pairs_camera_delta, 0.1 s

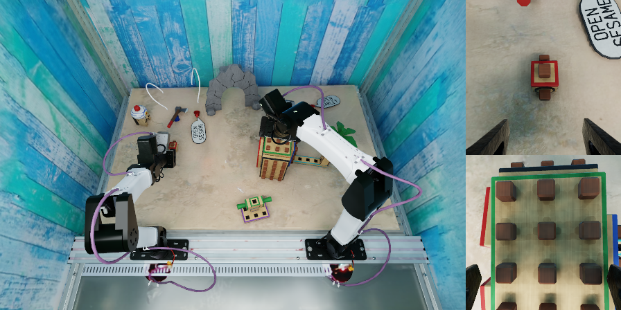R 162 -84 898, 8 1 100, 99 15 -8, 90. L -260 -8 1012, 7 -26 96, 100 6 -6, 56. Camera 943, -2 -49 -87

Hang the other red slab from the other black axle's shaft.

R: position x=+1 y=+7 z=+11 rotation rx=-1.8 ry=+1.2 rz=-0.6 grip=+1 | L: position x=+0 y=+0 z=+0 grip=-1
